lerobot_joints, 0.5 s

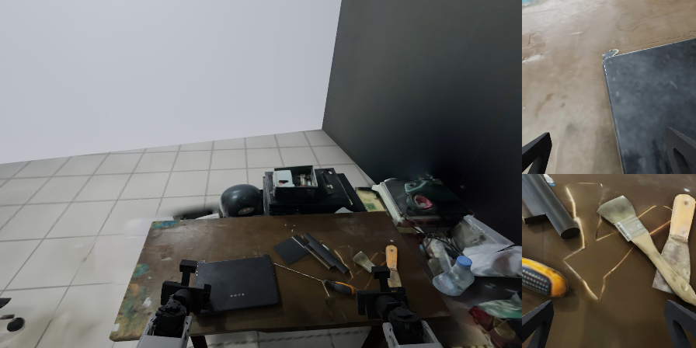R joints 6 -9 0 97 -1 -40 -1, 590 -286 67, 77 -8 -63, 1 -99 14, 89. L joints -6 8 0 -98 1 40 0, 595 278 75, 78 6 -62, -2 -99 -12, 89. Torso joints -188. Base. Head 0 36. Camera 154 58 822, 81 1 -58, 1 -100 0
{"right_j1.pos": 6.4, "right_j2.pos": -8.5, "right_j3.pos": 0.3, "right_j4.pos": 97.2, "right_j5.pos": -0.9, "right_j6.pos": -40.1, "right_j7.pos": -1.1, "right_grip.pos": 99, "left_j1.pos": -5.9, "left_j2.pos": 8.1, "left_j3.pos": -0.4, "left_j4.pos": -97.8, "left_j5.pos": 0.7, "left_j6.pos": 40.5, "left_j7.pos": 0.1, "left_grip.pos": 99, "t1.pos": -187.9, "forward.pos": 0.0, "left.pos": 0.0, "turn_left.pos": 0.0, "pan.pos": 0.0, "tilt.pos": 35.5}

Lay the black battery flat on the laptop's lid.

{"right_j1.pos": 6.4, "right_j2.pos": -8.5, "right_j3.pos": 0.3, "right_j4.pos": 97.2, "right_j5.pos": -0.9, "right_j6.pos": -40.1, "right_j7.pos": -1.1, "right_grip.pos": 99, "left_j1.pos": -5.9, "left_j2.pos": 8.1, "left_j3.pos": -0.4, "left_j4.pos": -97.8, "left_j5.pos": 0.7, "left_j6.pos": 40.5, "left_j7.pos": 0.1, "left_grip.pos": 99, "t1.pos": -188.1, "forward.pos": 22.1, "left.pos": -10.5, "turn_left.pos": 0.5, "pan.pos": 0.0, "tilt.pos": 35.5}
